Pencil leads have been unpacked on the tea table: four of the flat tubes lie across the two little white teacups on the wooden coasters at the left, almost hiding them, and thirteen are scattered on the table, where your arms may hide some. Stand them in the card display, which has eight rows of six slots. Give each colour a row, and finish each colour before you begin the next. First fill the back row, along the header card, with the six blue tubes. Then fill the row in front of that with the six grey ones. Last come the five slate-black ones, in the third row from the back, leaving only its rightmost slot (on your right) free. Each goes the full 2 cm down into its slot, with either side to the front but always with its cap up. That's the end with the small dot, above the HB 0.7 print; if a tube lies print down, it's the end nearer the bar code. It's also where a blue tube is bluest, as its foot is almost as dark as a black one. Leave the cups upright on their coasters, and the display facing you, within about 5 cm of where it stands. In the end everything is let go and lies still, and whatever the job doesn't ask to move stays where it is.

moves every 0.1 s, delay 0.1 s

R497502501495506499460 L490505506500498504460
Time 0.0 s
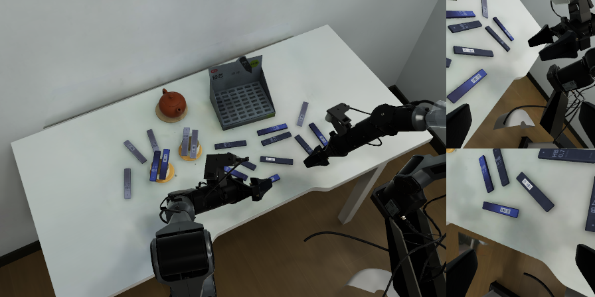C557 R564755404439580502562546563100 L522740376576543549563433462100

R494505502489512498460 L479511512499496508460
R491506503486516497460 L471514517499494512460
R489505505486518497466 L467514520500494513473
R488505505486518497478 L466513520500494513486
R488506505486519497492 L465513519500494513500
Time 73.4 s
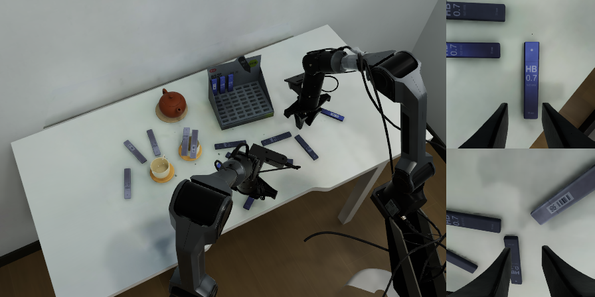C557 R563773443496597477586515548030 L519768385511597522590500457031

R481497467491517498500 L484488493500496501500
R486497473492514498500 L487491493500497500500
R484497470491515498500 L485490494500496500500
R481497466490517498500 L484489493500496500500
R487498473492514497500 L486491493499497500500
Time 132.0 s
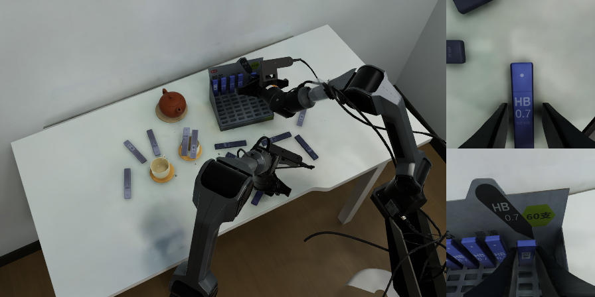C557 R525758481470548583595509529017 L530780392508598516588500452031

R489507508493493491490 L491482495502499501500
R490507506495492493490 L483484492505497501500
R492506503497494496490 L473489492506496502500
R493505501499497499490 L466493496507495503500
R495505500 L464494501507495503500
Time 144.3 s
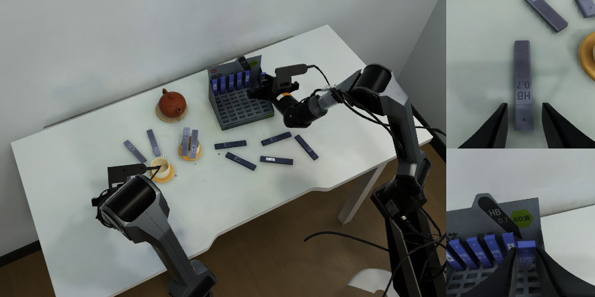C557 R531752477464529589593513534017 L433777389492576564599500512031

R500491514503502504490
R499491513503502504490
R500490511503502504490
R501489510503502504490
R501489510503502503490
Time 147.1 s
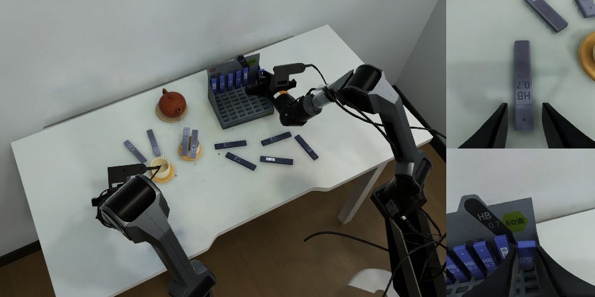C557 R531754482465525590594515532017 L433777389492576564599500512031

R497502508
R499506505
R501509503
R501510502
R501511502499500498490
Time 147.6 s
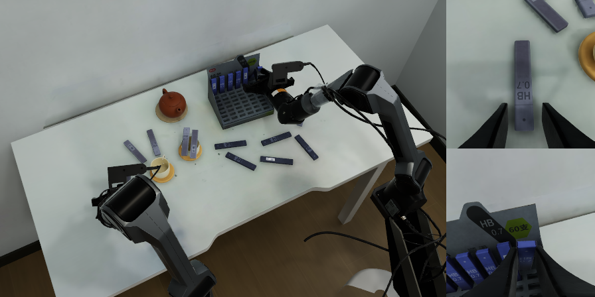C557 R529753484465523591593517531017 L433777389492576564599500512031

R501514502
R501515502
R500516501498500498490
R501513499
R501511498499500498490
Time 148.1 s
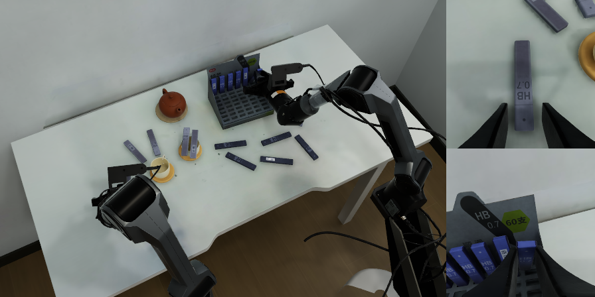C557 R529756484466525591594516531017 L433777389492576564599500512031

R502510497
R502509496498499498490
R503510495498499498490
R504510494498499497490
R504510493498499497490
R505509492498499497490
R507509494498500497490
R508509496498500497490
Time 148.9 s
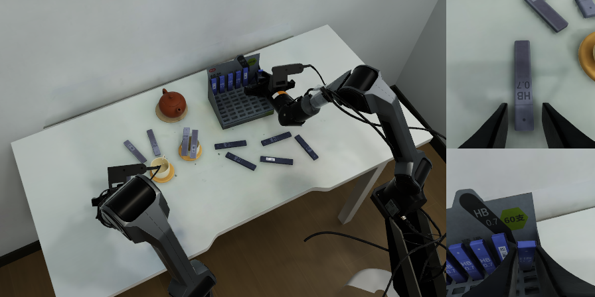C557 R530756483466526590594515531017 L433777389492576564599500512031

R508508499
R508508501498501498490
R506512499497500497490
R506515498496499495490
R505515499494499494490
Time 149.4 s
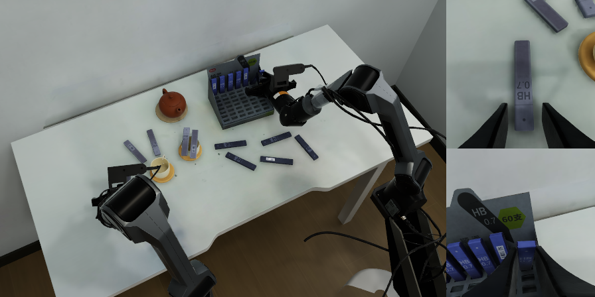C557 R531757483466526590594514531017 L433777389492576564599500512031

R504514500493498493490
R503514500492497492490
R503515500492497493490
R502515500492497493490
R502515500492497493490
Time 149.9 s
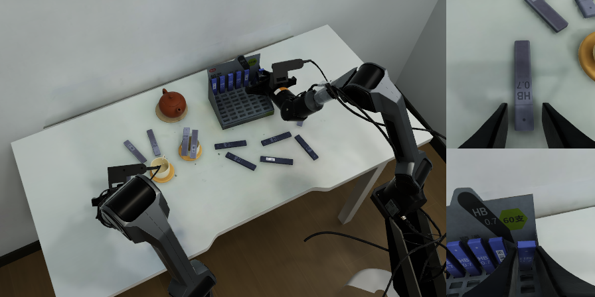C557 R531756484464532588593511534017 L433777389492576564599500512031

R503512502492498494490
R504510503493498495490
R504511502495499496490
R504511501496500497490
R504510500497500498490
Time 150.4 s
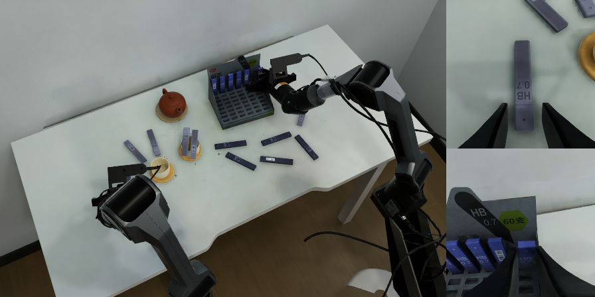C557 R531756485464538585593508536017 L433777389492576564599500512031

R503508500
R503507500
R503507500
R502507500
R502506500
R502506500
R502505500
R502505500
R502505500
R502505500
R502504500
R502504499
R501504499
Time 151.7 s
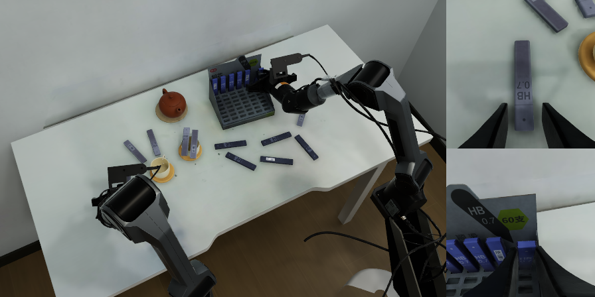C557 R531757485464539584593509536017 L433777389492576564599500512031

R501503499
R500503499
R500503499
R500502499
R500502499
R500502499
R500502499
R500502499
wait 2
R497506501496501496490 L500505500
R494509503493502494490 L499510500
R493509502493501494490 L499509500
R492510501491501494490 L500507501
R492511500490502494490 L500506501
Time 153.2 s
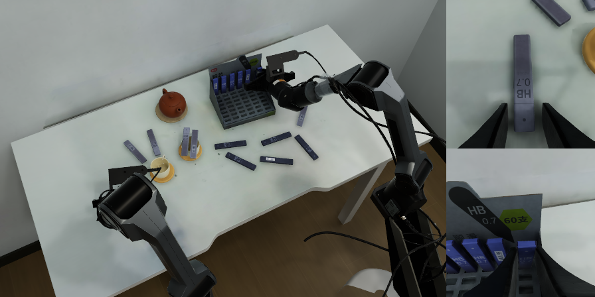C557 R530758487468545583594504534017 L433780389492576564599500512031

R493510499491502495490 L500504501
R493508497493502497490 L500502500
R492505495494502498490 L501502500
R492505495496501500490 L501502499
R494505495 L501502499
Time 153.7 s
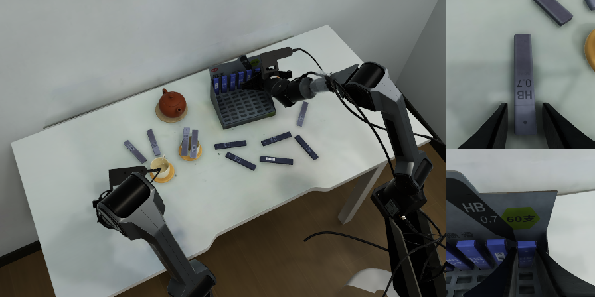C557 R529761488475554580595499531017 L432781390492576565599500512031

R495506495 L501502499
R495505495 L501502499
R496505496499500501514 L501502499
R497505497499499501509
R497504497499499501505 L500502499499500500479
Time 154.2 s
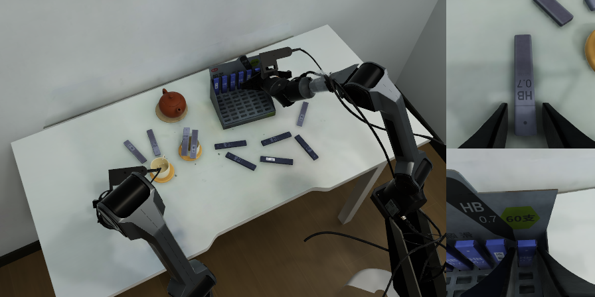C557 R529763487475556579595499531023 L432781390492576565599500512031

R497490501501499503500 L500501499499500500479
R495480504504500504500 L500501498499500500489
R495478505504500504500 L499501498499500500493
R496477506505501504500 L500501499499500500493
R496477506505501504500 L500501499499501500493
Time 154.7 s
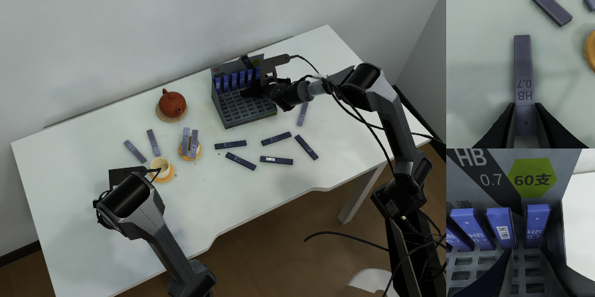C557 R529769484475560576595499533026 L432781390492575565599500512017

R496478506504501504500
R497481505504501503500
R498486504503501502500
R499492503
R499496502
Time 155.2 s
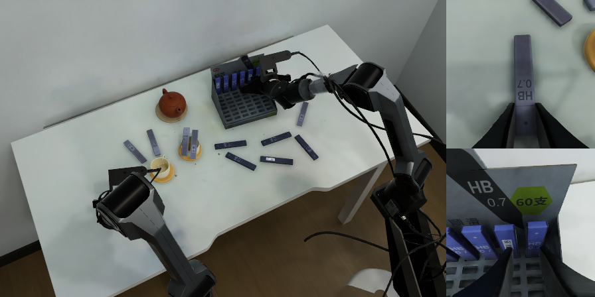C557 R529764486473557578595501532026 L432781390492576565599500512017

R500498501
hold
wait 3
R500500498 L500491500
R501499497 L500482500
R502498495 L500476502499502505490
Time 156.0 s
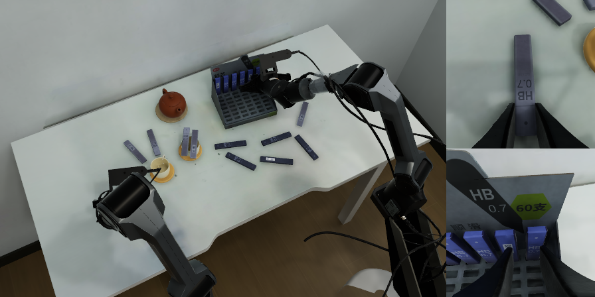C557 R528763486473556578595501532026 L433780389493577564599499512017

R504499494 L500472506500506509490
R504501492 L501472513500510515490
R504502491 L502474517500513518490
R504501490 L502476521500515520490
R504500489 L502476524500517521490
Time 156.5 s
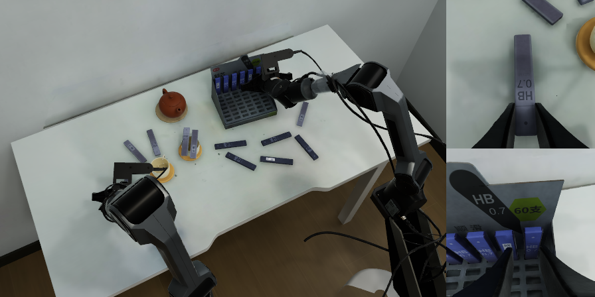C557 R529761485473556579595502531026 L433775389487580559599514502017

R504500489 L503475527500516520490
R505501489 L503475528500516520490
R505500488 L504476529499515520490
R506500488 L505477529499516520490
R509497490 L506477529499516520490
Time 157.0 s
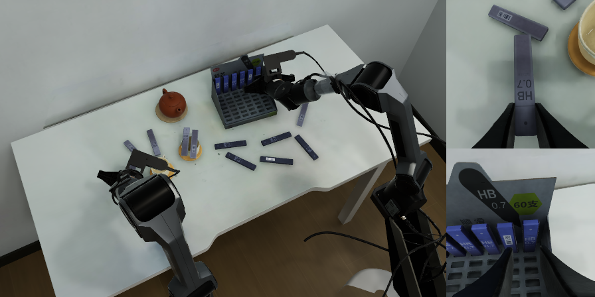C557 R531759482473556579595502531026 L434771396479580556589539477017

R513496492 L506477529499515519490
R514493496500501500500 L507477528498515519490
R513491498 L509477528498515518490
R511490500501501501500 L511478527497516518490
R511489501 L513479527496517518490
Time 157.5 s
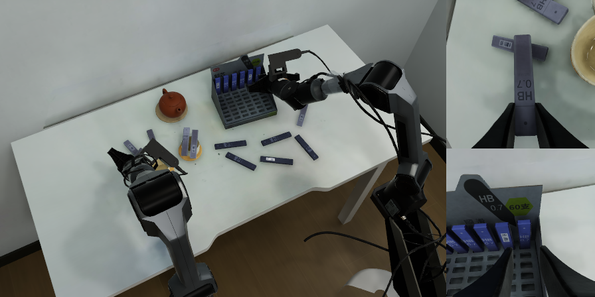C557 R534754479472555579595503531026 L436766404470578555569557457017

R511489499501501501500 L516481526495518518490
R511489498 L519482525494517517490
R511489496500501501500 L521482524494516516490
R511489496 L523481524495516516490
R511490495500501501500 L525478523495516516490
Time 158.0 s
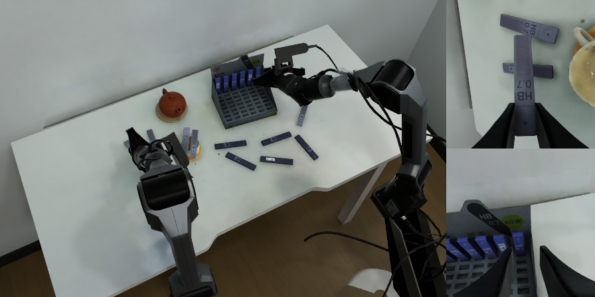C557 R536747479471551581595505530026 L441762412463576554540565436017

R511491494 L526476522496516516490
R510491494500501501500 L527473522496517517490
R510490494501501501500 L527471521496517516490
R510490494 L528468521496517516490
R510490494501500501500 L529467520496517516490
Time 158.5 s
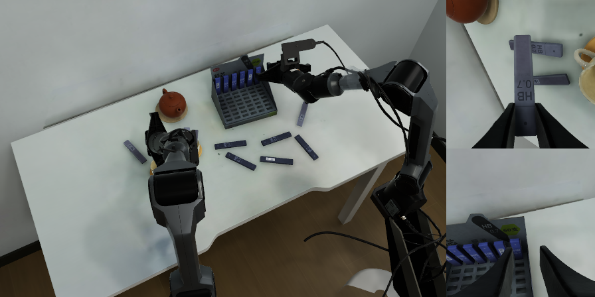C557 R539740478471549582595507529026 L450755419457572554508563423017

R510490494501500501500 L531466520497517516490
R509490493500500502500 L532465520497517516490
R509490493501500502500 L534467521497517516490
R509490494 L536470522497517516490
R509491494501500501500 L538477524496518515490
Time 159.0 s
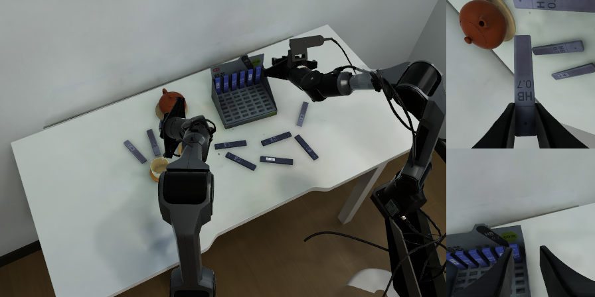C557 R542733476469545584595511529026 L461745426453566558475553419017

R509490494501500501500 L539483526496518515490
R510491494501500501500 L538486528496518516490
R510490494501500501500 L538487530496518517490
R510490494501501501500 L537487531496518518490
R510490494501501501500 L536487532497518518490
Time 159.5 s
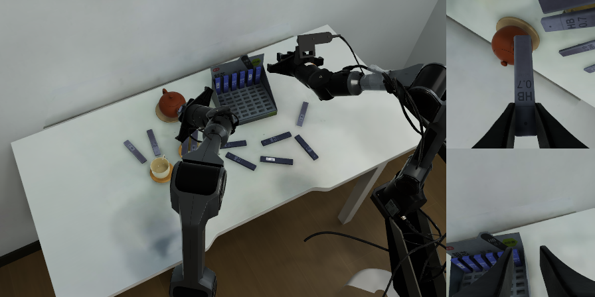C557 R545726474468541585595513530026 L474742436452561563447537424017

R511491494501500501500 L536487532497518518490
R511492494501500501500 L537487533498518518490
R510492494500500501500 L539487533498518519490
R510492494501500502500 L541487532498518519490
R508497496 L530487522499513513490
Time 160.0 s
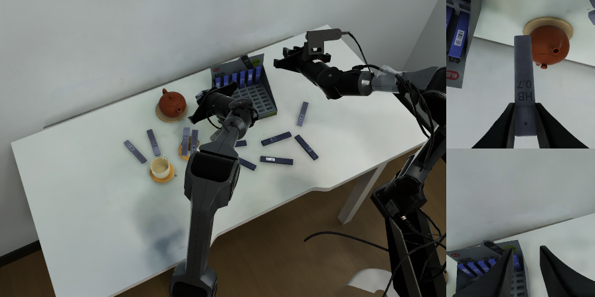C557 R548719472467537587594516529026 L487741449452553570424515437017

R508498496 L531487521499513512490
R508496496500500500500 L534486523500513514490
R507498496 L530487520500512512490
R508498495500500500500 L534489520500514513490
R509497494500500500500 L537490522499515514490
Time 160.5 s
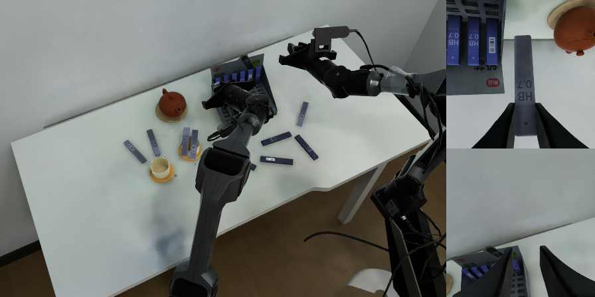C557 R551714471466534588594519529026 L498741457454547575414498449017

R510494494500500501500 L540496522498516516490
R511493494501500501500 L542503519497516517490
R511494494501500501500 L524506516498512512490
R511494493501500501500 L506506515499508507490
R510493493501500502500 L494503515501505502490
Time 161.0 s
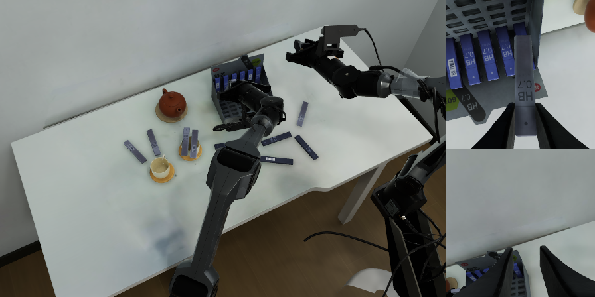C557 R555709469465530589593521530026 L509746464458543580409478465017

R510493494 L492500516502504500490
R507497496 L495496513502503499490
R507499496500500500500 L500496512502503498490
R507501496500500500500 L503497511502503498490
R506501496 L504499511502504498490
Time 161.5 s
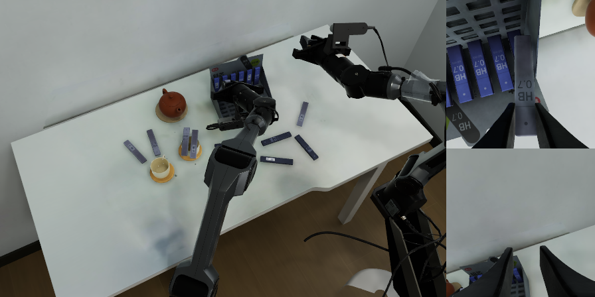C557 R558704467464526590592524530026 L504750467458543580409476465017

R505502497500500500500 L505497509502504498490
R505501497 L505495508503503498490
R505502497500500500500 L505494508503503498490
R506500497 L505494508503503498490
R506500497500500500500 L505495508502503498490
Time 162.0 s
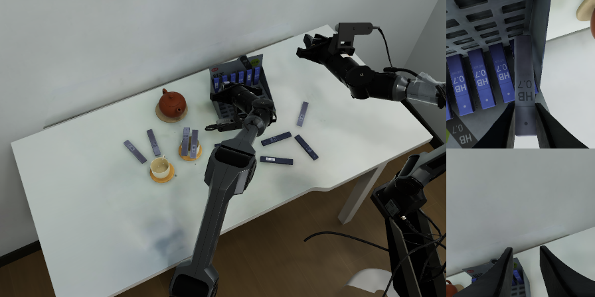C557 R560701466464524590592526530026 L504754469458543580409475466017

R504502498 L506493508502503498490
R503505499 L506491507502503498490
R501507499 L507490506503503498490
R501508499 L507489505502503498490
R501508499 L507490505502503498490
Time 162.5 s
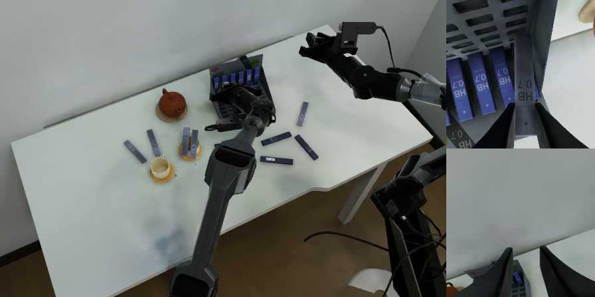C557 R561700465464523590592526530026 L504755470458543580409475466017

R501507500 L506490504502503498490
R500505500 L504493502
R500504500 L502494501
R499503500 L500495500
R499503500 L499497500
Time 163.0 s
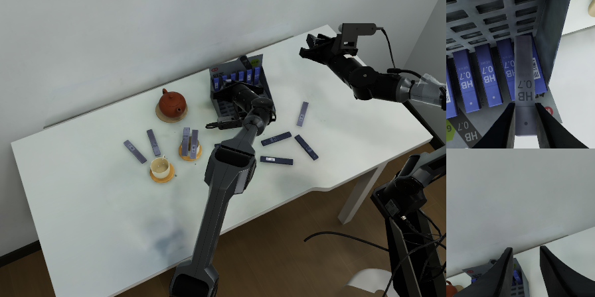C557 R561701465464524590592526530026 L505753471461543582408477468017

hold
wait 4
L495501501500499500490
L489501503500498500490
L490501502
L494501502
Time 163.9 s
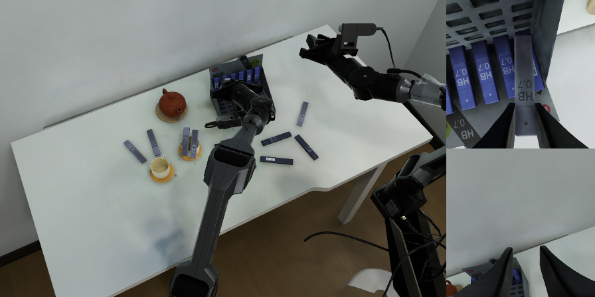C557 R561701465464524590592526530026 L504752471461542582408478467017

L498502501
L501503501
L501506501
L501510502499500501490
L502512501
L502512501
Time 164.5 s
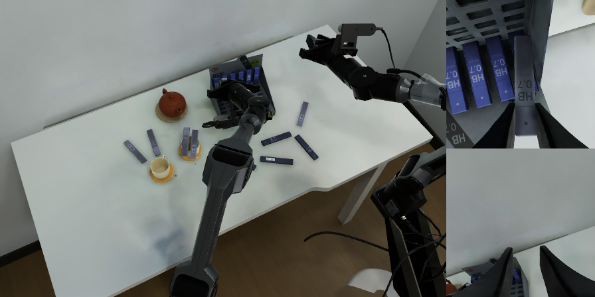C557 R561701465464524590592525530026 L502753472460542581408477467017

L503510500
L504507499499500500490
L505505498
L506504497498501501490
L507504496
L507504495
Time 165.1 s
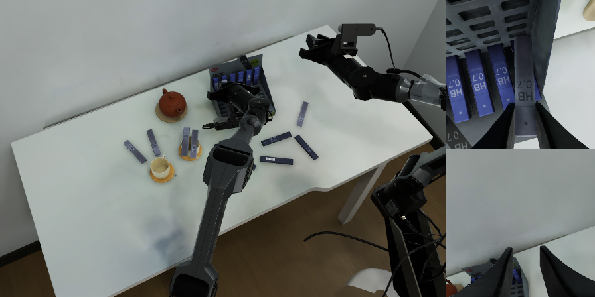C557 R561701465464524590592525530026 L502755472460543581409477467017

L507504493
L507504493498501500490
L508504495
L508503497
L510503498
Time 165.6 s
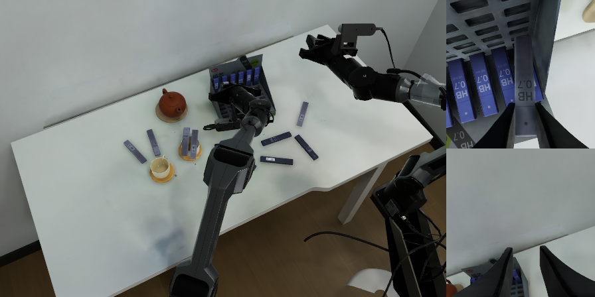C557 R561701465464524590592525530026 L503756470460544581408476468017

L510504500500501500490
L511504500500501499490
L511505500
L507506500499501497490
L505506499499500496490
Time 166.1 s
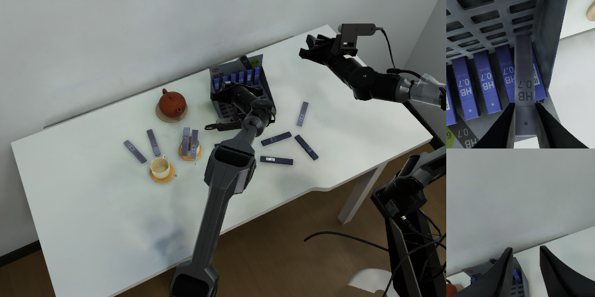C557 R561701465464524590592525530026 L505755471461543581408476469017

L504506499498500495490
L503506499498500495490
L502506499498500494490
L502506499498500495490
L502504499498500495490
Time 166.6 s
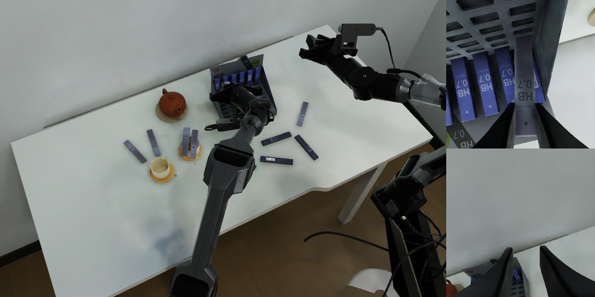C557 R561701465464524590592525530026 L504756471462546581407480468017

L501503499499500496490
L502503499499501497490
L502504499
L503504499
L503504499
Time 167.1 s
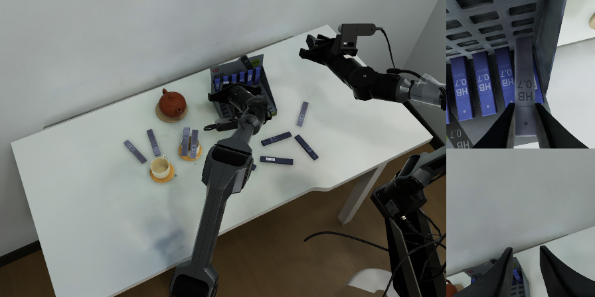C557 R561701465464524590592525530026 L504756471464547581407482469017

L503504498
L503503498
L503503499
L503503499
L502503499
L502502499
L502502499
L501502499
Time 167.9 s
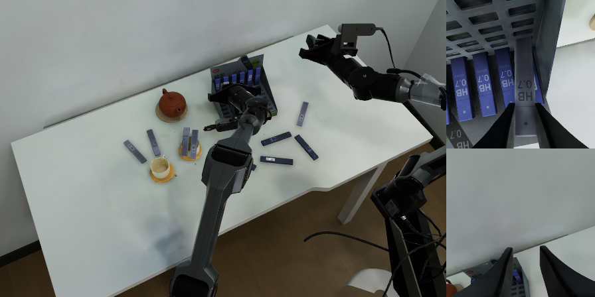C557 R561701465464524590592525530026 L504756470464548580407483469017

L501501500
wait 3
R498507499501495494507 L497504502497499496490
R497515499502490487507 L492508503495497491490
R495520498503487482500 L487507505493499488490
R494521497503486480500 L483506507492501488490
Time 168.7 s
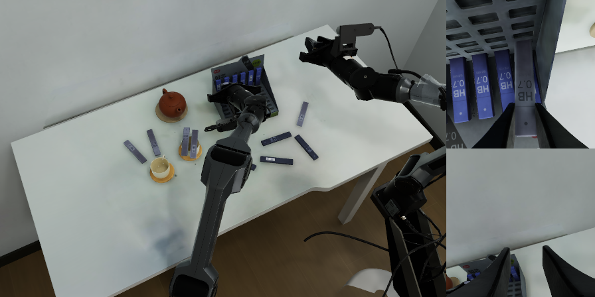C557 R561704465461526588592518536032 L503757470466552578406488467017

R494521496503485480500 L483507506493503492490
R494521496503485480500 L483506505494503494490
R495522496503485480500 L485505503497502498490
R495521496503486480500 L487504502
R496521496502486480500 L489502502
